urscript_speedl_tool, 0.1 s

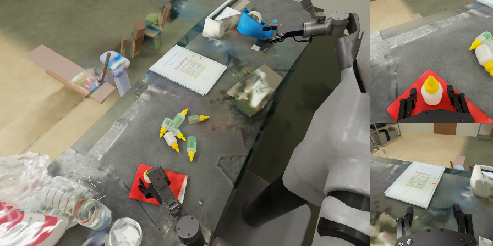R 336 573 800, -95 28 16, 17 1 98, 72. L -117 717 241, -52 45 73, 82 3 57, 56. Camera 761, 0 84 54, 100 0 0

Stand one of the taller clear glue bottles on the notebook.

speedl(in_tool([0.000, 0.000, 0.000, 0.00, 0.00, 0.00]), a=5) # right
rq_move(0) # right
speedl(in_tool([0.043, 0.000, -0.138, -0.04, -0.01, 0.04]), a=5) # left
rq_move(55) # left
